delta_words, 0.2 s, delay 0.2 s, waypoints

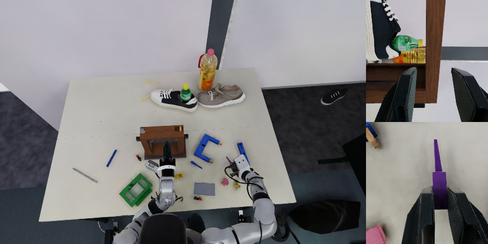R 247 1002 296, -33 71 62, 88 0 47, 11. L -60 817 328, -6 -2 100, 1 -100 -2, 32. Camera 1035, 0 88 47, 100 -1 0

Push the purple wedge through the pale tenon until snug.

R left 3 up 11 away 3 tipaway 1 cw 1 tipleft 1 close 11 L near 1 tipaway 0 open 1
